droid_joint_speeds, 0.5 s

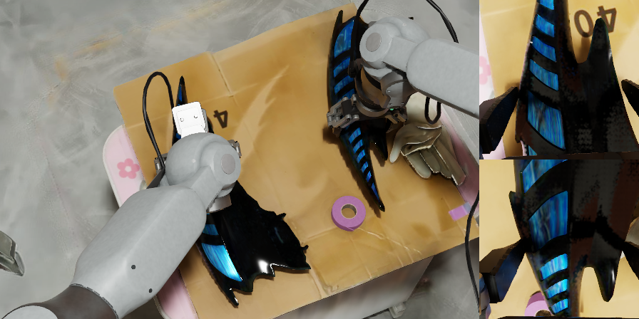R joints 26 51 -94 58 155 -42 39, 599 -354 78, 6 -4 -100, -31 -95 2, 86. L joints -5 -86 62 -54 -114 28 -46, 668 -74 75, 45 -11 -89, -19 -98 3, 89. Camera 104 86 1271, 40 -17 -90, -39 -92 0

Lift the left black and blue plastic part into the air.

[0.00, 0.00, 0.00, 0.01, 0.00, 0.00, 0.00, 0.25, 0.00, 0.00, 0.00, -0.01, 0.00, 0.00, -0.01, 0.22]
